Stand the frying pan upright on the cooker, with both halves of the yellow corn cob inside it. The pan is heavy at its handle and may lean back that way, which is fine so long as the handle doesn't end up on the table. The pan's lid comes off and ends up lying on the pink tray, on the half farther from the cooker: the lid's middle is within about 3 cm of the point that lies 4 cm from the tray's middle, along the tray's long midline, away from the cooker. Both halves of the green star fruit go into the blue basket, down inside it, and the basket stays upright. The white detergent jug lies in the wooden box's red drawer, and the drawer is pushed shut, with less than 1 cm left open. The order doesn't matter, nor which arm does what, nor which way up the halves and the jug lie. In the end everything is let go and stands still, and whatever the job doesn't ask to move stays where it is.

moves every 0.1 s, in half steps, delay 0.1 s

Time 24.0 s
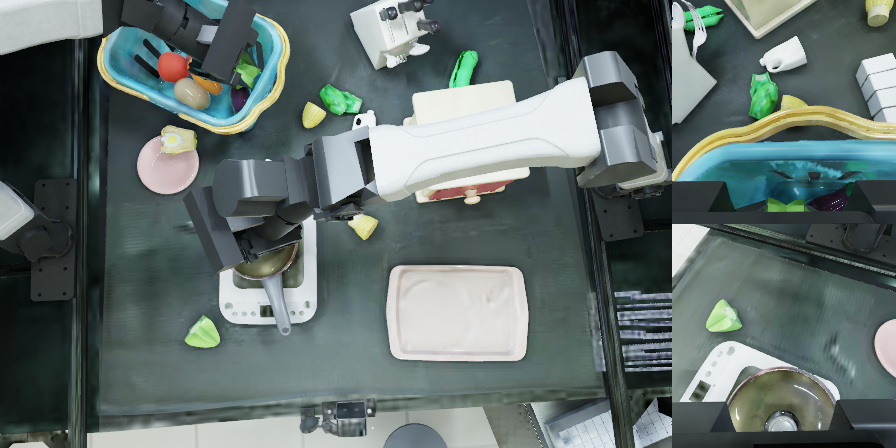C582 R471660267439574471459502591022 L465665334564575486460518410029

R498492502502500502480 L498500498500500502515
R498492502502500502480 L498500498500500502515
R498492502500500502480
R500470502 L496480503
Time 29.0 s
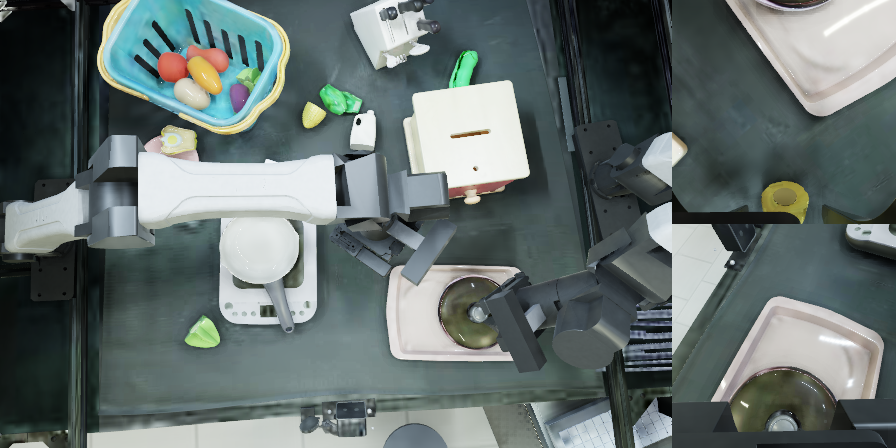C582 R557675239438574473461501592022 L512677274521596483442499419064

L509504491
L505506493
L501506492
L497504494
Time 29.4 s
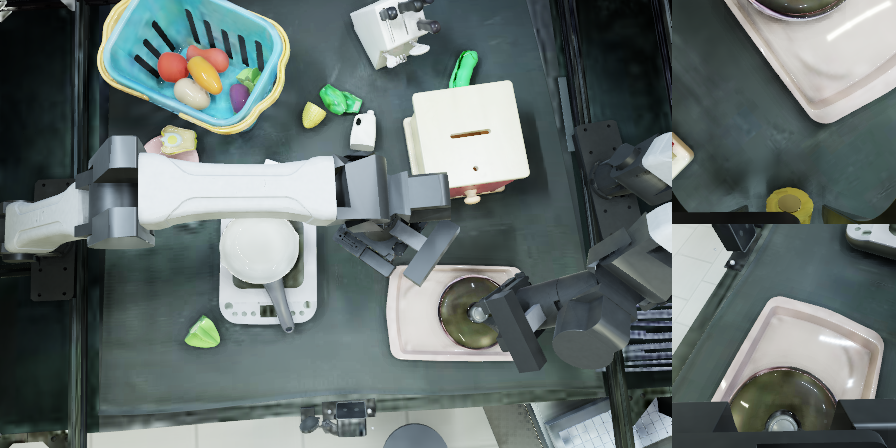C582 R557675239438574473461501592022 L513677274524596483442500419064

L496504497
L496502499
hold
hold
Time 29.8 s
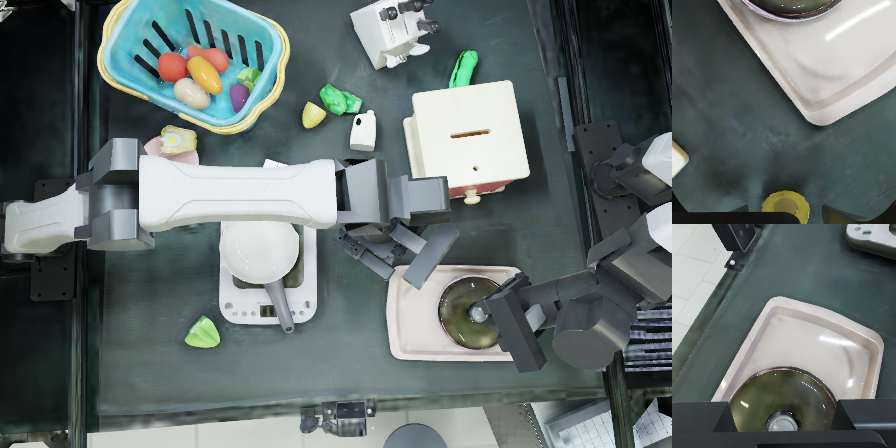C582 R557675239438574473461501592022 L513678273524596483441500419064

R500498500500498500528 L498500502500500502480
R500498500500498500528 L498500502500500502480
R500498500500500500526 L498500500500500502460
R500498500500500500505 L498496500500500500462
R506480503 L498496500500500500466
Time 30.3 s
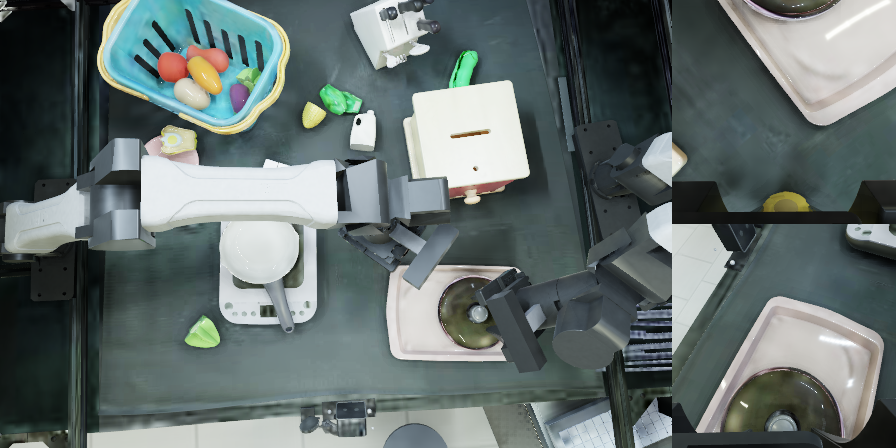C582 R557675239438574473461501592050 L513678273523596483441500419033

R511464506 L498494500500500500468
R521432521508492499500 L498474500500500500468
R529404536517486496500 L498454500500500500469
R522418565544464488522 L470410496502498500490
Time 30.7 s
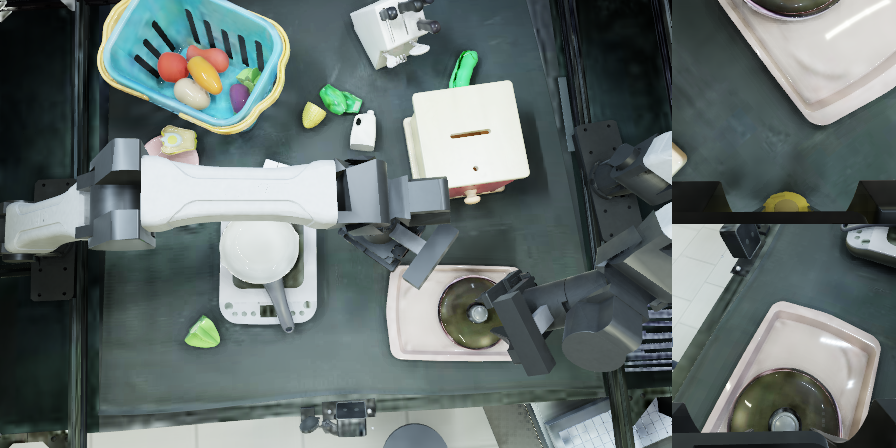C582 R557669239438573471459501591048 L513677273523596483441500419032

R516454593570442477522 L447374491506496501490
R514496623592418464511 L393358482511494508490
R517520644603402455500 L360338473517494508490
R525522645600386445500 L335348468521492509490
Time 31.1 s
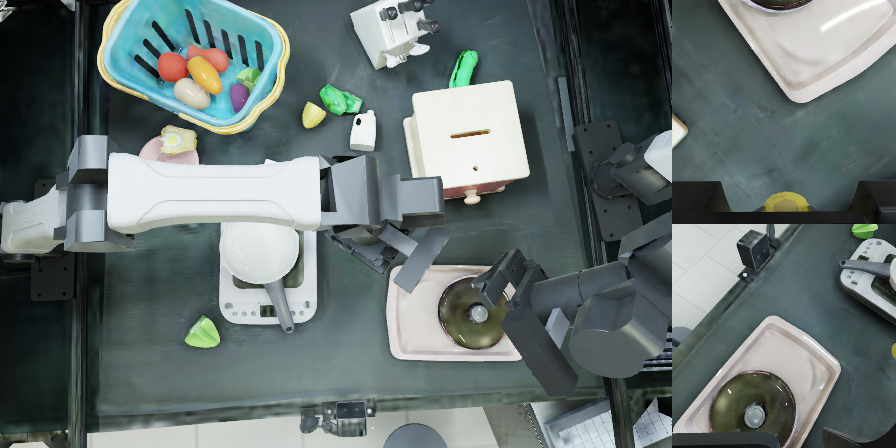C582 R553656247446581477439481577071 L504667272518597487443499418032

R528510637591376439500 L329372469523490509490
R524502626575376437500 L334418476523488511490
R523498616563380436500 L341450483522486513490
R525526598546404444500 L390504493517488510490
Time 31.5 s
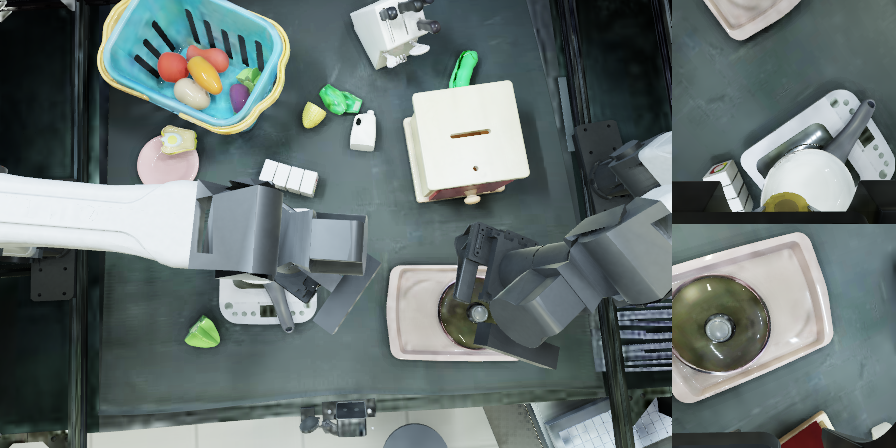C582 R550657265475597495406477526070 L479650265512599497444504417032

R526552580530428454500 L433540501512490504490
R525564566516454468500 L477558505506492497490
R526570562509472475500 L507560505504494488490
R515554550504484484500 L528540502501498480490
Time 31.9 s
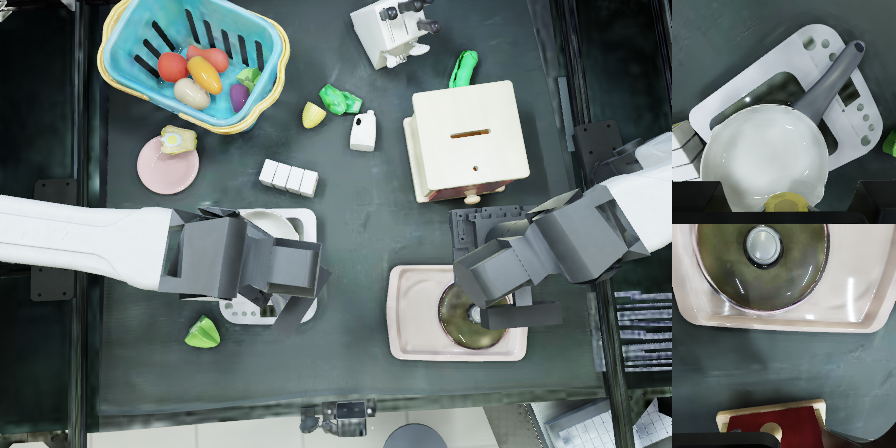C582 R551663277493600506400494492070 L464658265500600504447504416032

R501534538501490494500 L534534501501498480490
R497520522498492498500 L528518500500498482490
R500514512498494498500 L524508499500500486490
R507512507499496496500 L518500500500500488490
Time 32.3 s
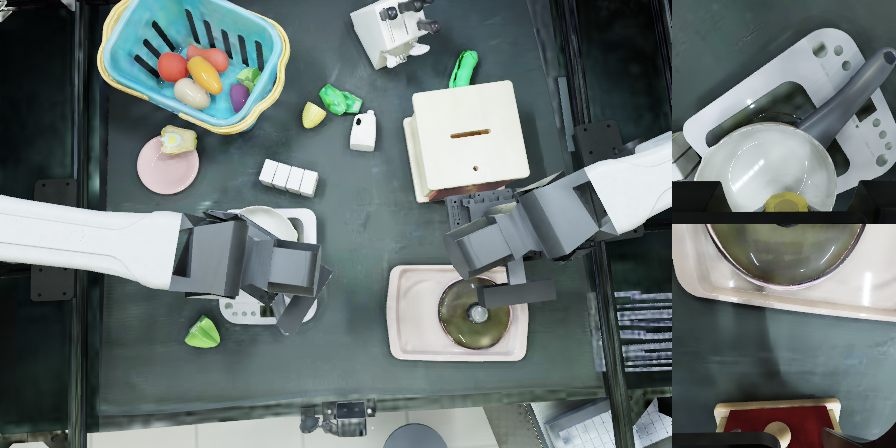C582 R551667283496600507401497488070 L465664265505600505448506415032

R511512508 L514498500499500490490
R513510508 L510498501499500492490
R513510508499500494500 L508498501501500494490
R511508508 L506496501
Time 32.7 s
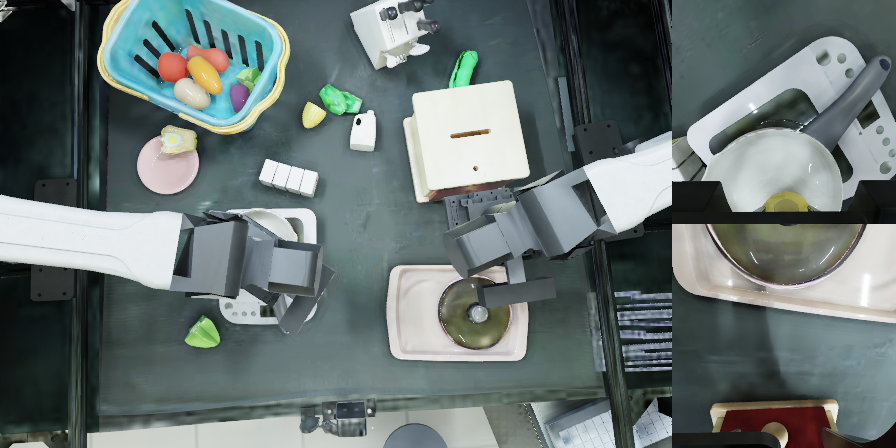C582 R551668283496600507401497487070 L467664265507600504448507415032

R508506503 L506494501
R506502501 L504494501
R504502501 L502494500
L500494500
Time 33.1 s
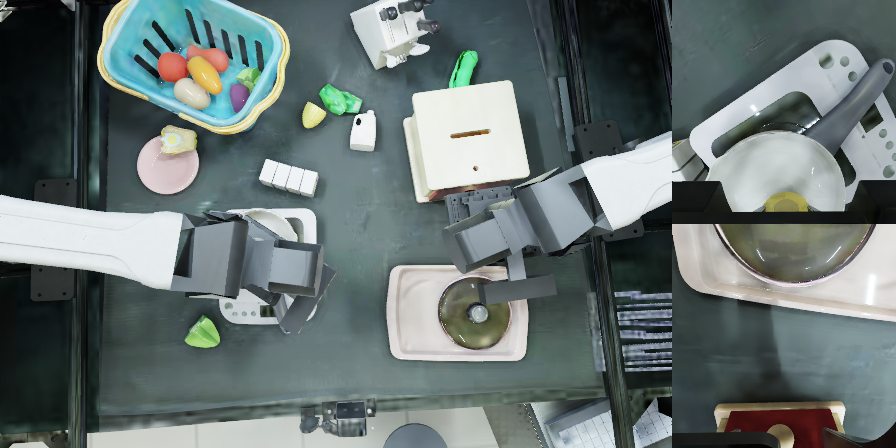C582 R552669283498600506401499487070 L467665265508600505448508415032

L500494500
L500494500
L500494500
L500494500
L500494500
hold
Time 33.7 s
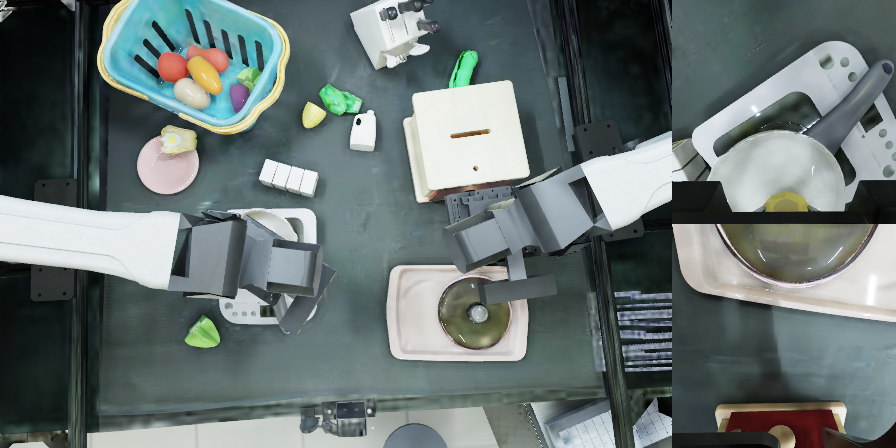C582 R552669283498600506401499487070 L467664265509600505448509415032

hold
hold
hold
R500498500500500500461 L498500500500500500515
R500498500500500500461 L498500500500500500515
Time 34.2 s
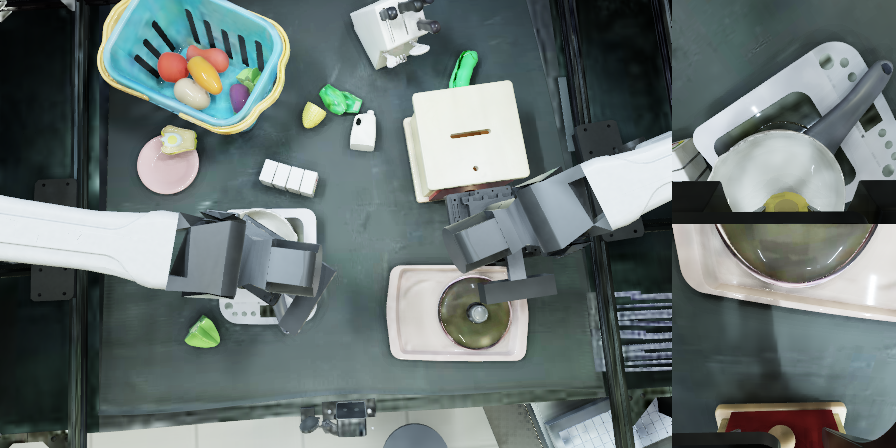C582 R552669283498600506401499487063 L467664265509599505448509415032

R500498500500500500464 L498498500500500500515
R500498500500500500485
L496480499
L496462499
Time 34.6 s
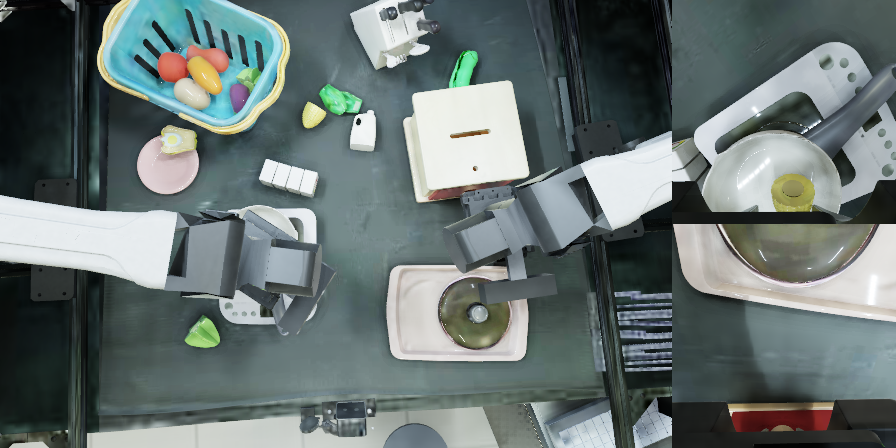C582 R552669284498600506401499487023 L468664265509599505448509415047

R500496500 L491422495
R500496500500500500507 L491386491498496500500
R503496480 L475406460496482497527
R505498462 L450446433494468499527
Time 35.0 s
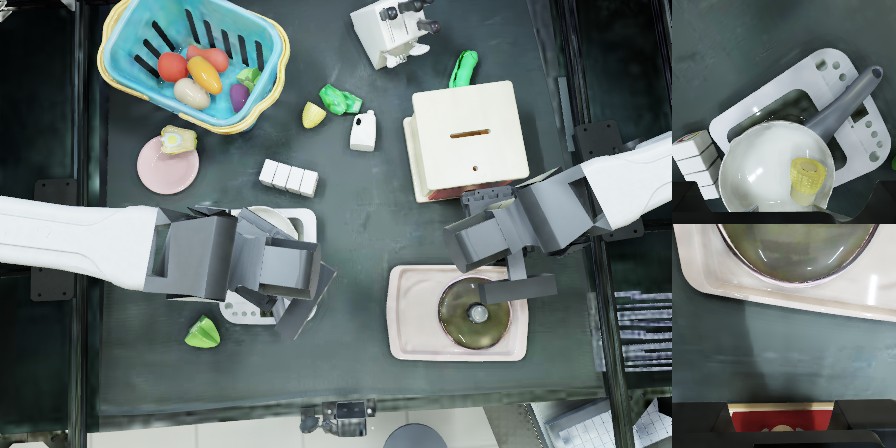C582 R552669284498600506401499487023 L468654264512599504449510414052

R512498429 L417512396489450505517
R516498397 L404556374487436508500
R515498389 L409578367483424506500
R514498395500506500500 L432574362482418496500
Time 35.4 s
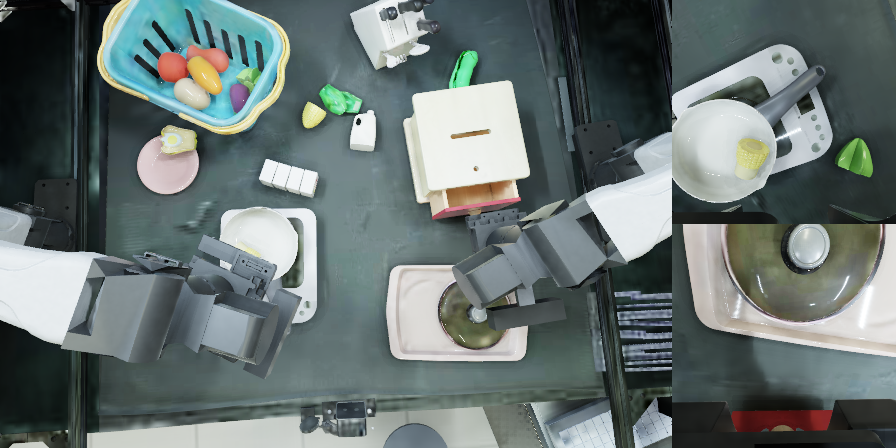C582 R554669273498600506401499484023 L455653249510599504466507406075

R510498423500508500500 L467552387483428488500
R506498440498508500500 L488534412484440484500
R503498464498508500500 L511516447488458486500
R499498476498508500500 L516508472491472489500
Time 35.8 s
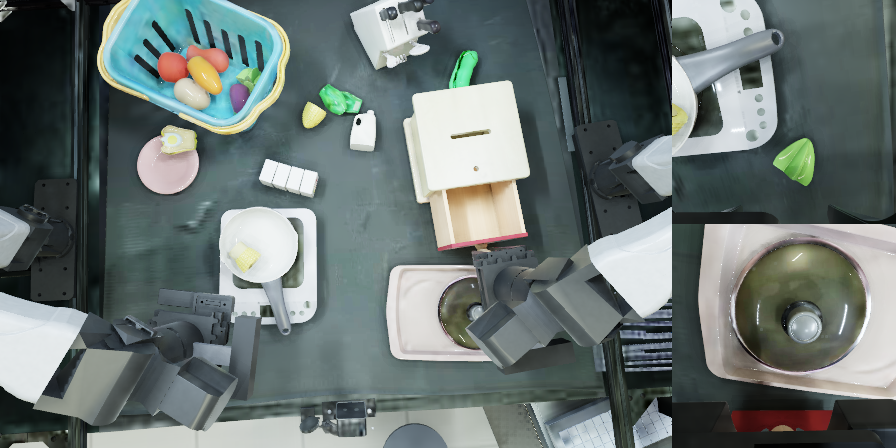C582 R556669262498600507401499484023 L445662233510599502494503400074

R498498482498506500524 L518504486495484493500
R498498484500506500524 L513504492497490496500
R500498484500506500515 L509504495499494496500
R500500484 L508504497
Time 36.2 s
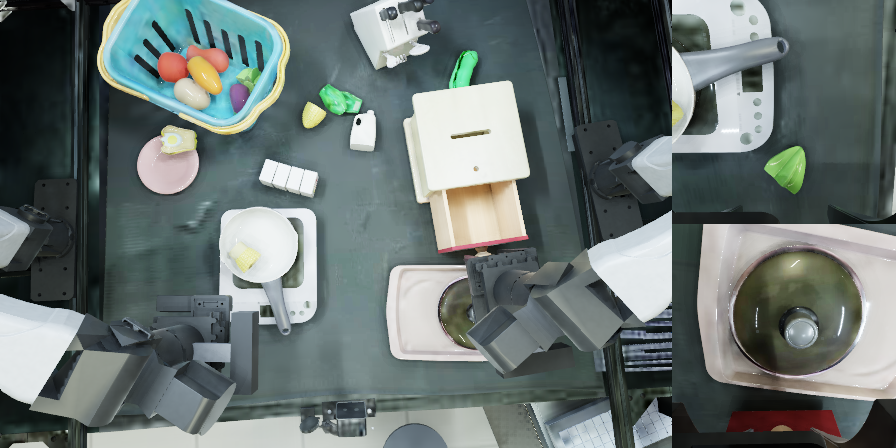C582 R556669261498600506401499486048 L446662232513599501503501400074

R502480484 L506504497
R504460484 L502504498
R508414487
R513378492
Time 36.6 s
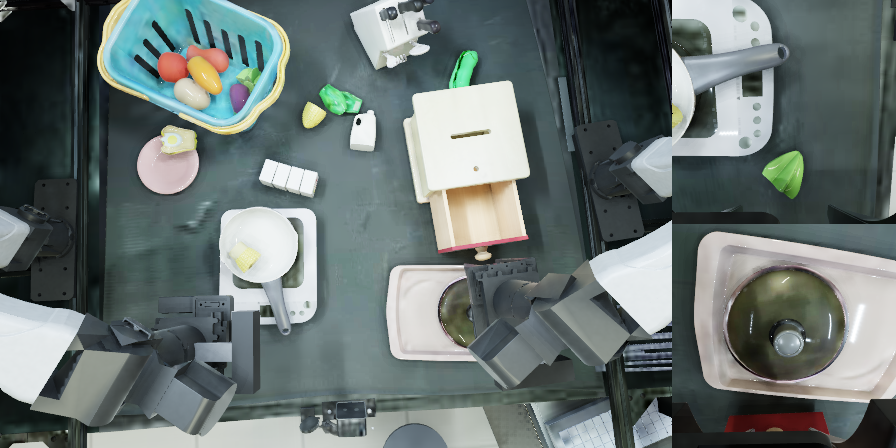C582 R554665257496600505401497487046 L447662231515599501504500400074

R518382502
R522400513505500495500
R529442524507500493500
R531468526507500493500
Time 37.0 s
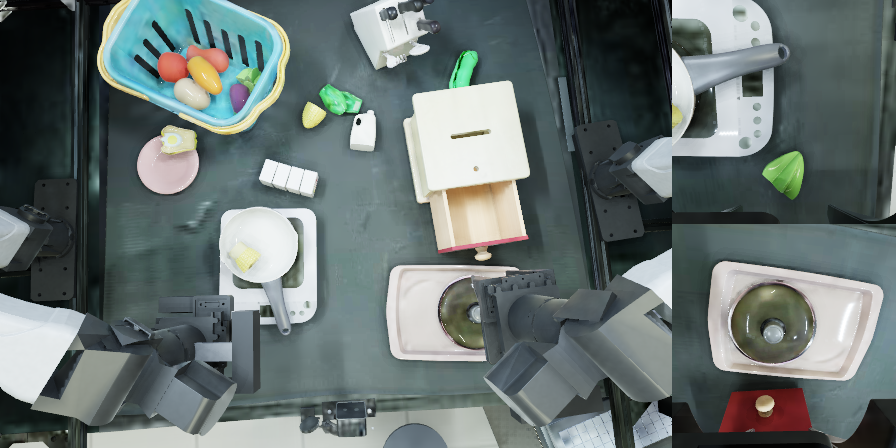C582 R552649253495600504401495488046 L447662231515599501504500400074

R523480521505498495500
R516482514
R511484510
R509484507
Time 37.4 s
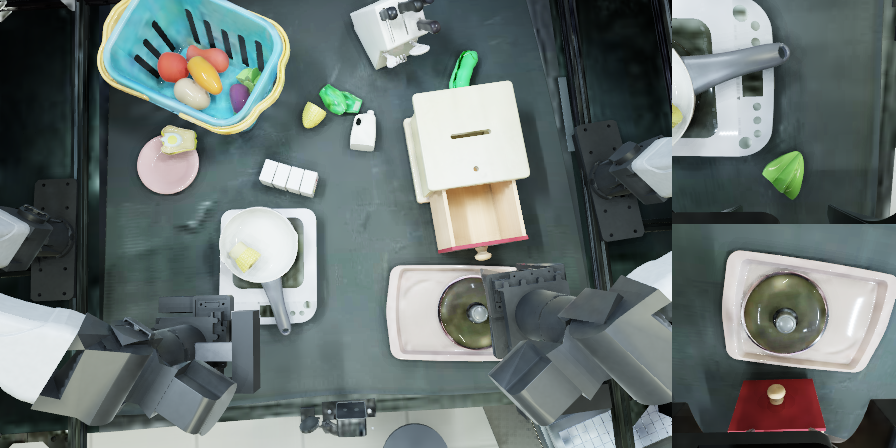C582 R555648256498600507401499488046 L447662231515599501504500400074

R507486505
R504490503
R502496502
hold
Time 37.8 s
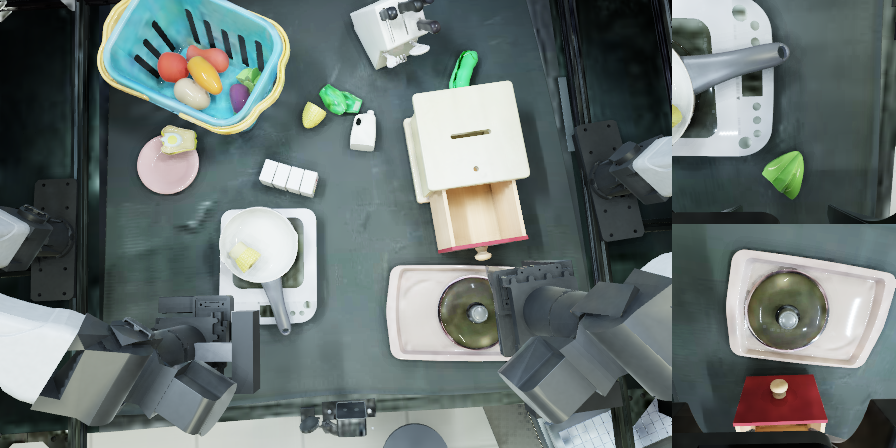C582 R556646256497600506401498488046 L447662231515599501504500400074

hold
hold
L502520500
L502540500
L504564501
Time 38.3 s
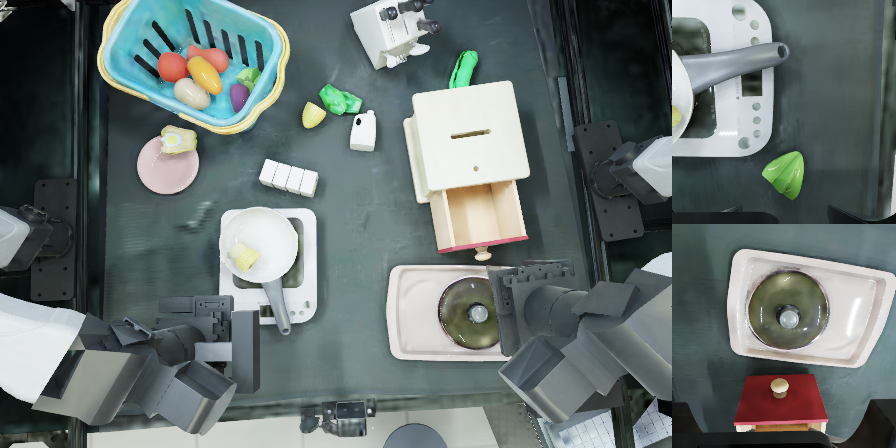C582 R556646256498600506401498488046 L447664231515599501504500400074

L510578499
L515574496
L519564494
L521540495
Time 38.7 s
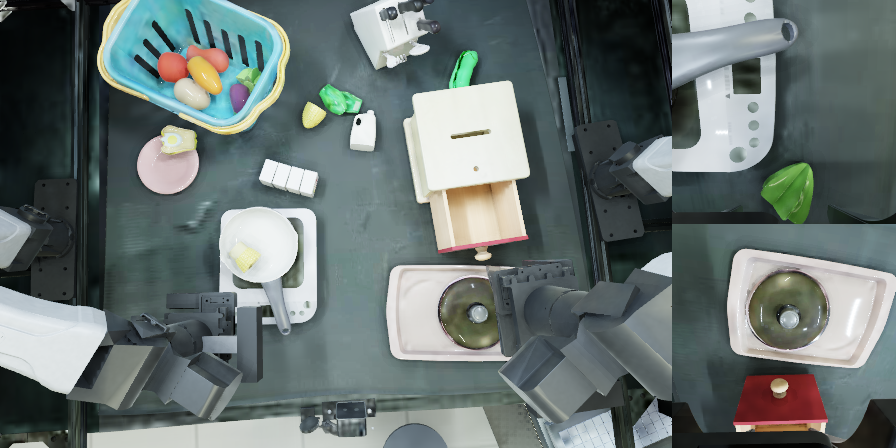C582 R556646256498600506401498487046 L445675232513599502504501400074

L519522494
L514514498
L508512501
L506512503
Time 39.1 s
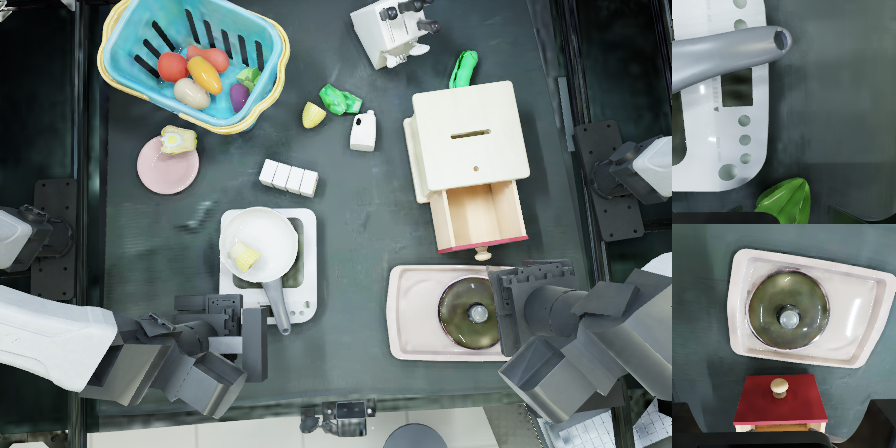C582 R556646256498600506401498487046 L447676231515599500504500400074

L504512503
L502510502
L500506502
hold
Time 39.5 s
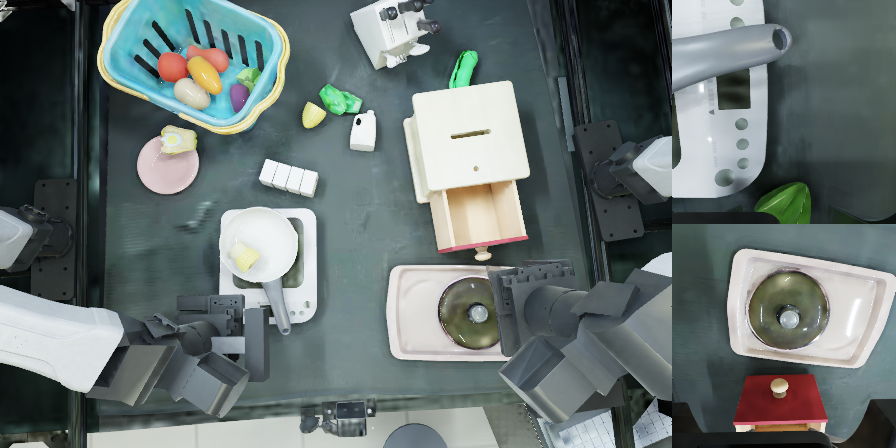C582 R556646256498600506401498487046 L447678231514599501504500400074

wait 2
L502498500500502500481
L502498500500502500481
L502498500500500500460
L502498500500500500460
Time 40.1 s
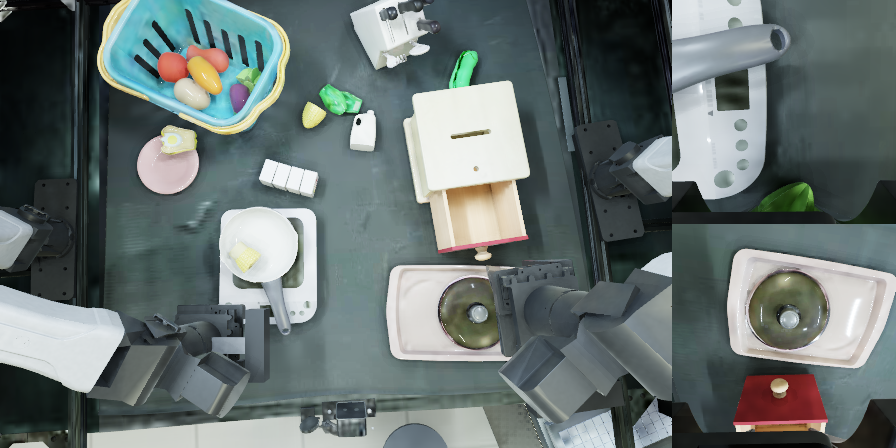C582 R556646256498600506401498487046 L447678231515599501503500400046

L502498500500500500460
L502498500500500500460
L502476500500500500460
L502456500500498500460
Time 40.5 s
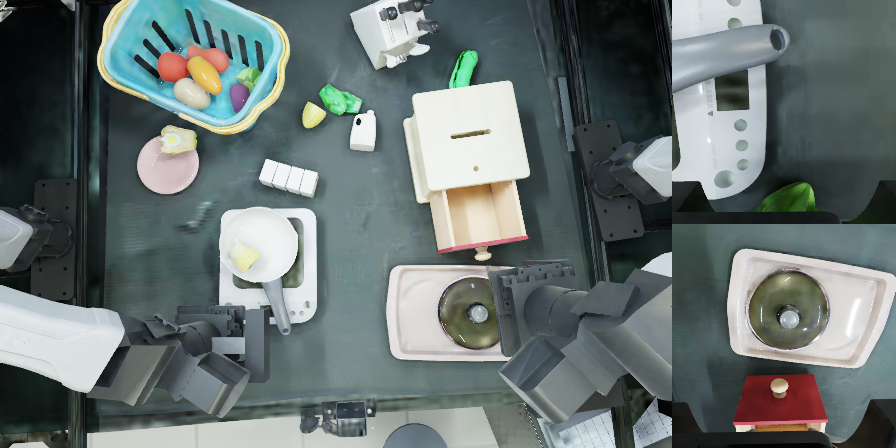C582 R556646256498600506401498487046 L447678231515599501503501400044

R481502504500502500519 L504410531498480502490
R460502509498504500519 L506370561498462502490
R409504528496508501509 L508354610496432501490
R364504548496514501500 L502358639494410501490
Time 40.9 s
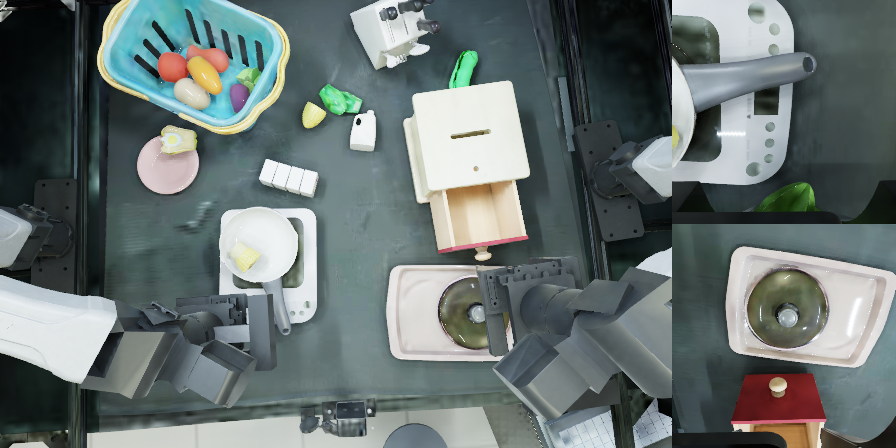C582 R554646257499600506401499488066 L451668237515599502513500401044

R344504580493516505500 L489376656495398505490
R348502599493512507500 L479388655495392509490
R367504617493510507500 L482398651493390507490
R372504626493508509500 L486404651492388501490
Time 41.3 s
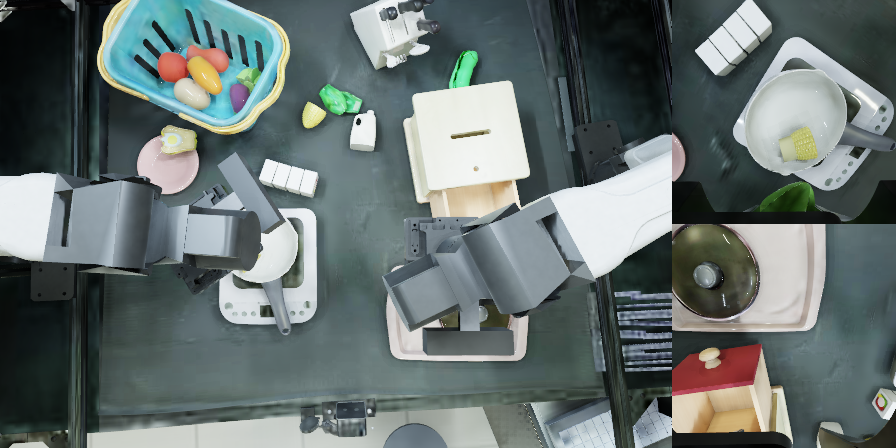C582 R531647273498600504400498502065 L455650264514599508562497422044

R389522637494508501500 L489422656492382499490
R400540642495506495500 L491440656492380499490
R429566640496504485500 L499468657492376499490
R455582637495504477500 L505492658492374497490
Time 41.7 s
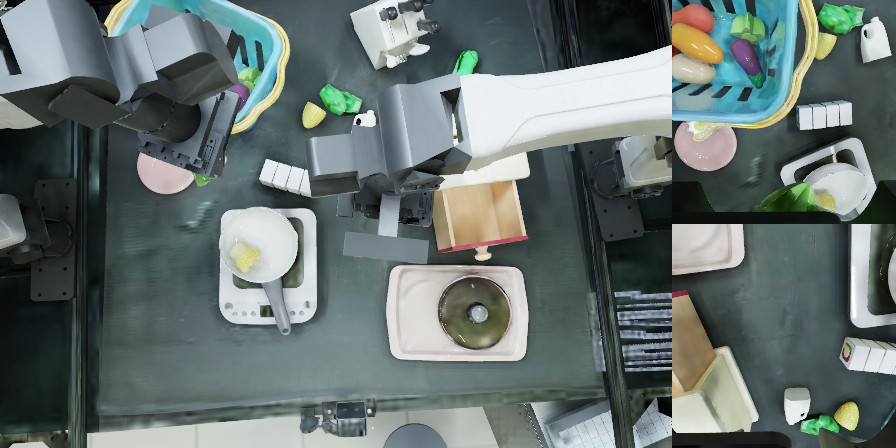C582 R514650297497600501401497513065 L456638293513598514596491473044

R480574602495500475500 L507502656493376495490
R491558569497498479500 L512502655495378491490
R498530532498494488500 L514496621499400490490
R499510506499494494500 L511494586501422492490
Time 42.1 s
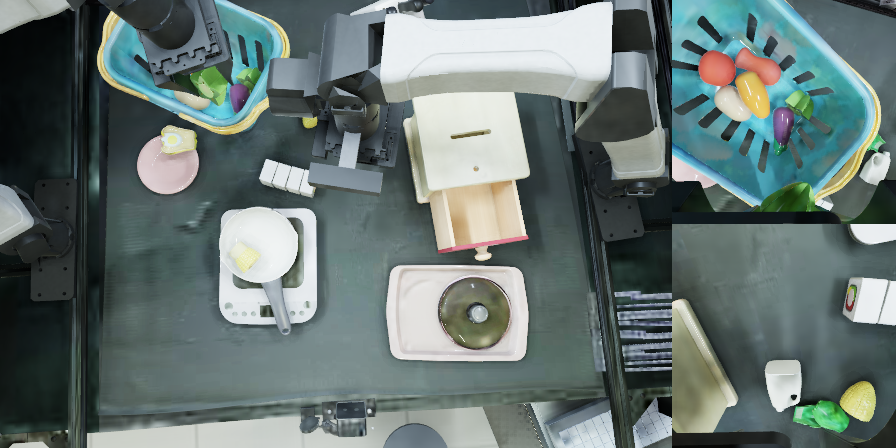C582 R510662315509600499402509518065 L457639320506598517593489534044

L507490539501452496490
R496500499 L508488515501472496490
R494502499 L502490502498482498490
R494502499 L498492498498488500490
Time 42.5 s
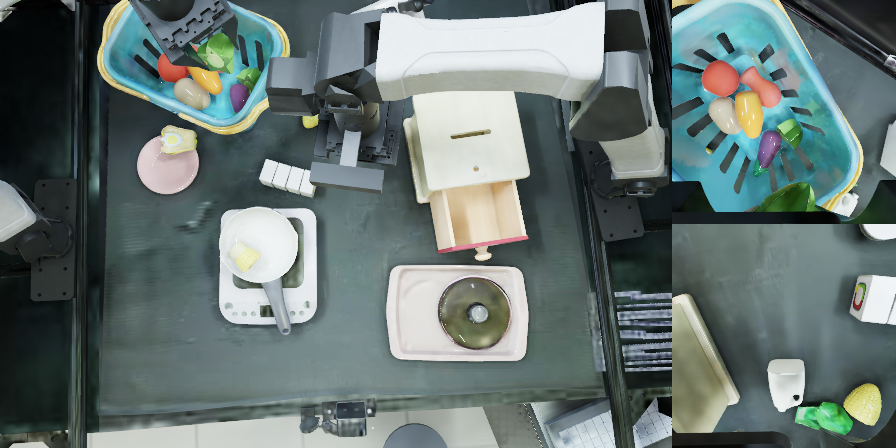C582 R510662316510599499402510517065 L459640328504598519583486554044

R496504499 L496492497498490500490
R498508498 L496492497498492502490
R500506498 L496492497498494502490
L496494497
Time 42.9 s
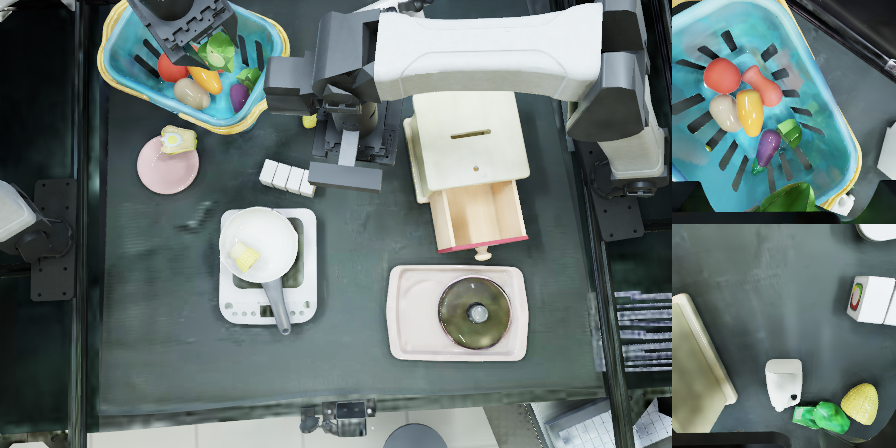C582 R510663316511599499402511516065 L459639328504598519581485557044

L496500497
L496504497
hold
hold
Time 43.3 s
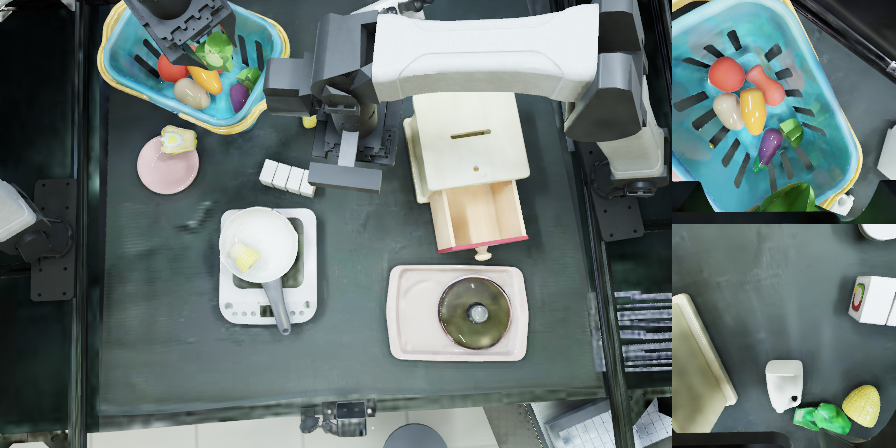C582 R510663316511599499402511516065 L458638328503598518580487558044

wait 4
R500520500 L502520502
R500540500 L501542504
R502566498 L503580508498498502490
R502584500 L506608515
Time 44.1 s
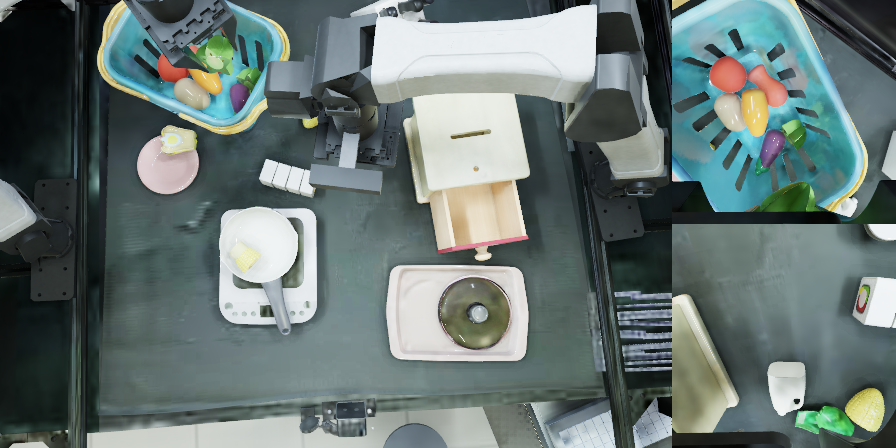C582 R511665315513599498402513516065 L458642327501599517580489558044

R492578501499500506500 L511606522500496498490
R484568502501500510500 L517600526503496494490
R478548501501500510500 L521576527507498491490
R482534502501500508500 L521558523508498489490
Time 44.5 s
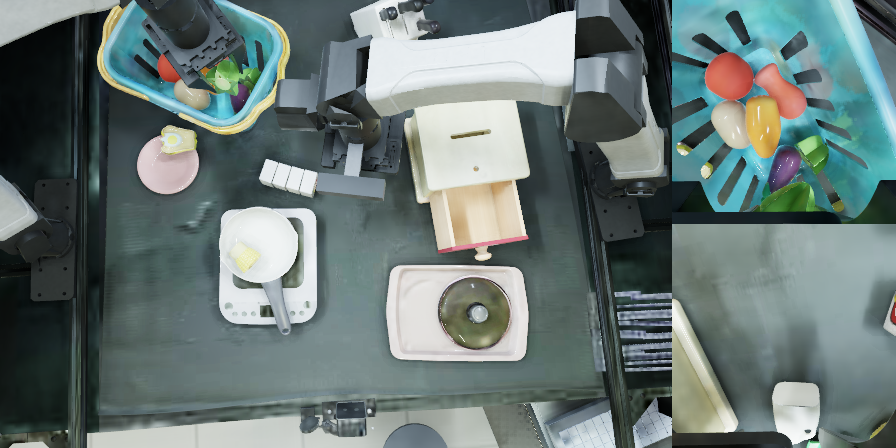C582 R513674315515599498402515516065 L456658328497599513580495560044

R486524502499500508500 L520534519508500489490
R490520501499500506500 L516520516507500491490
R492520501 L511514512505500493490
R494518501 L505512507
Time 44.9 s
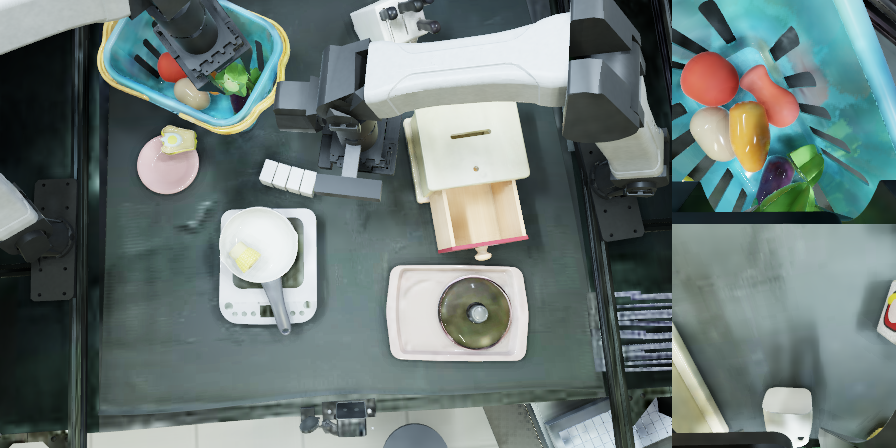C582 R512676315513599498402513516065 L458662330500599516580491560044

R496516501 L501514504
R498512502 L502514502
R500506502 L502510500
L504502501
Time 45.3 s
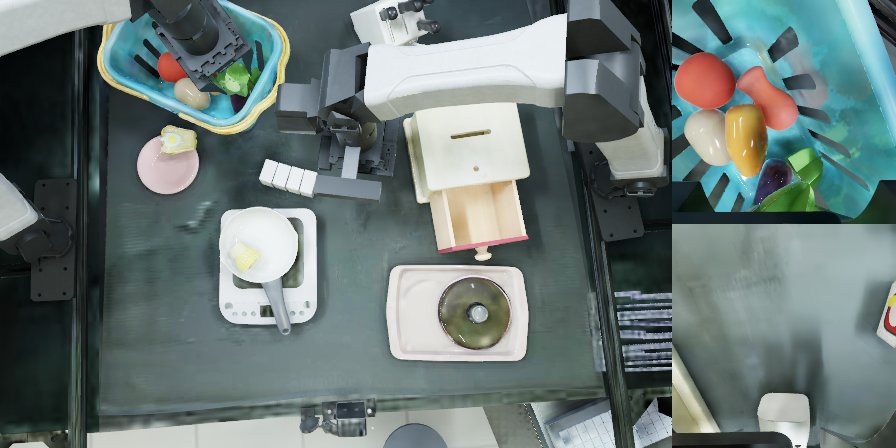C582 R511677315511599498402511516065 L458663330500599516579490560044

L504498501
hold
hold
L500498498
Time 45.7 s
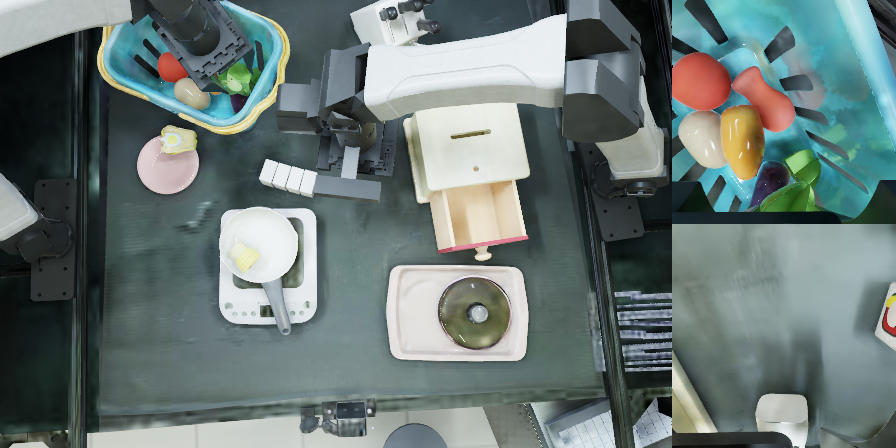C582 R511678315511599498402511515065 L459664330501599517579489560044

L500496498
L500496498
L500496498
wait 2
R502500500500500498482 L500496500500500500515
R502500500500500498482 L498496500500500500515
R502500500500500498460 L498496500500500500514
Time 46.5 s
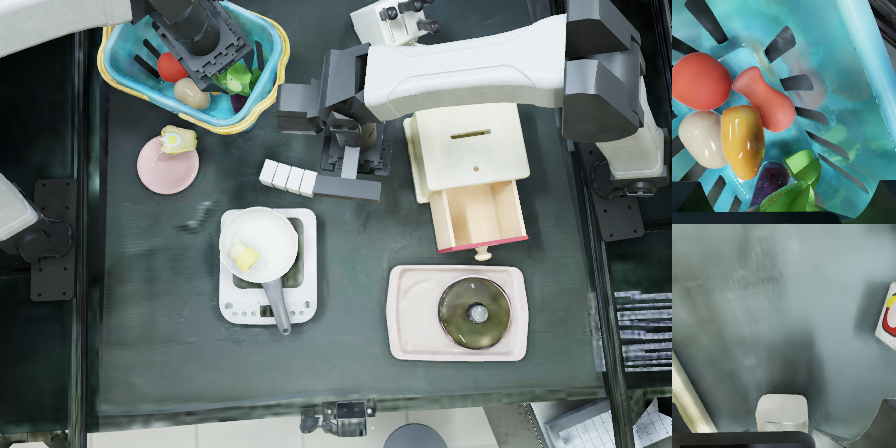C582 R511678315511599498402511515047 L459664330501599517579489560050

R502498500500500500460 L498496500
R500496500500500500464 L498478498
R500496500500500500465 L499460496
R500478500500500500466 L497414492
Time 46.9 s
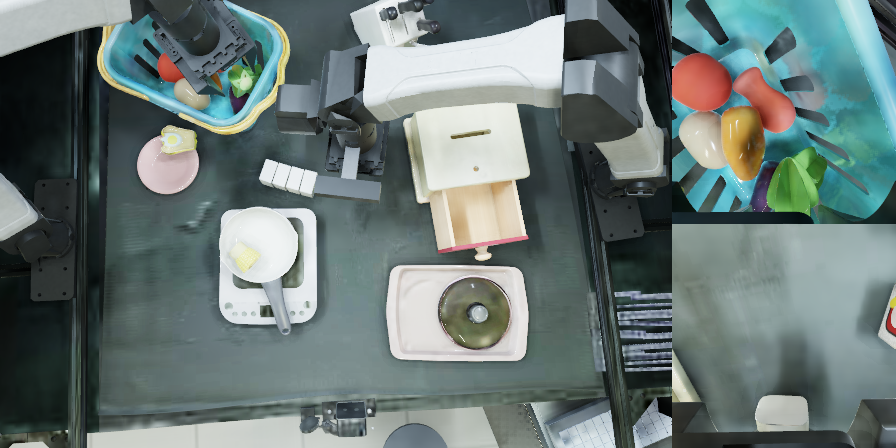C582 R511678315511599498402512515036 L458664330501599517579489560058

R500458500500500500466 L499368490
R507414481501498506490 L504354484502512500500
R515372462501496510490 L503362474502526502500
R537348422500492518490 L510414459502560512500
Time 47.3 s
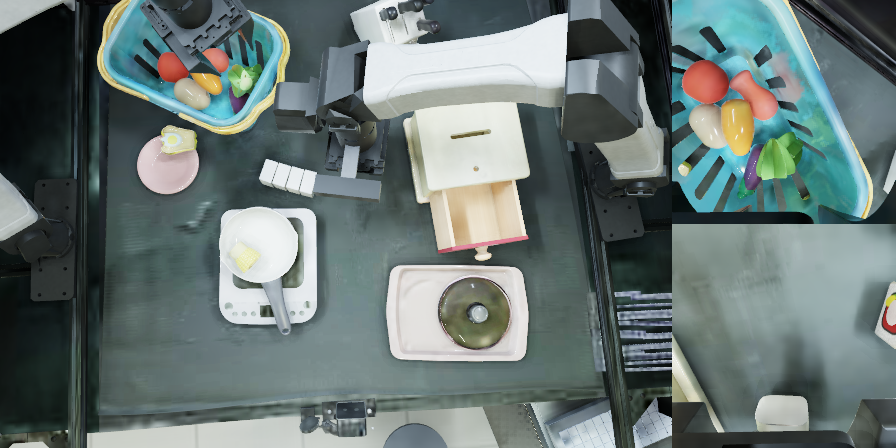C582 R512676314512599498402513515036 L461647333504598520579485559058

R547326389498486528490 L521464450503592521500
R570334370498484532490 L535506448506618529500
R594362369497484526490 L546530456510634534500
R624410387498486514490 L547532464515640536500
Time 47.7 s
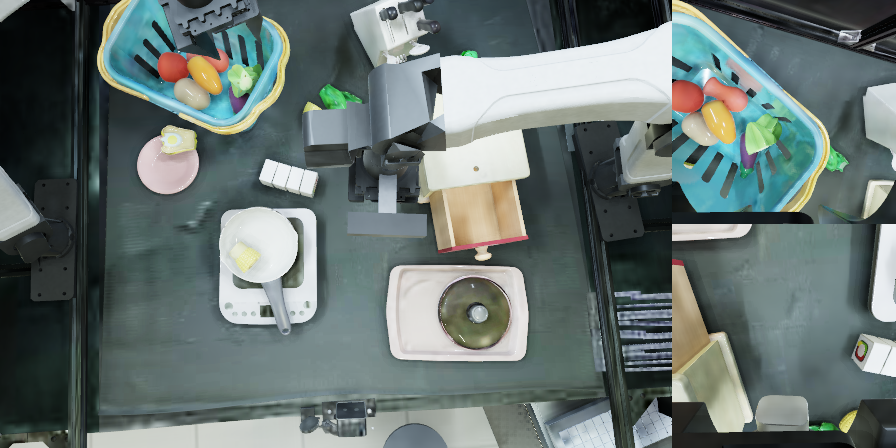C582 R517653297499600498400499503036 L467637329510597523596485522058

R642442404501488506490 L548522470520644533500
R657474426502488498490 L548514474526646534500
R657488442504490497490 L545514480530646534500
R625494468502496498490 L545518484533644537500
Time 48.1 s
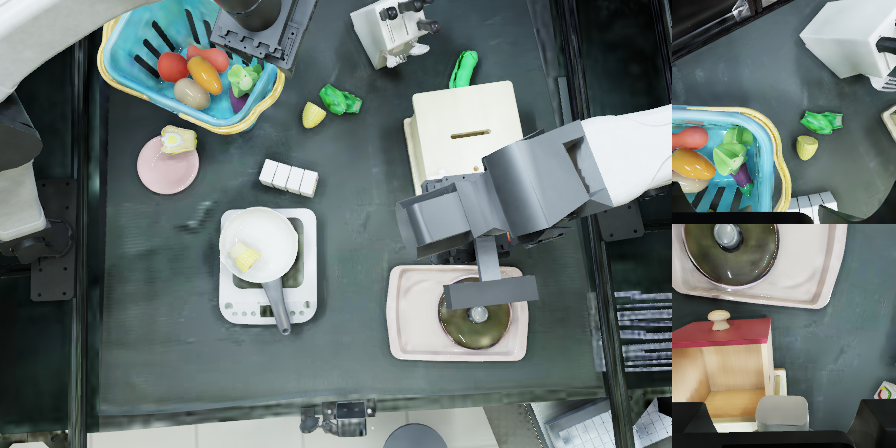C582 R539647279499600498401499489036 L478639324516596524589497454058

R589492484502500500490 L544520486535642539500
R547488496501506504490 L542536491533628539500
R524486503501508504490 L537550495531614538500
R513484506501506506490 L526590503520580533500
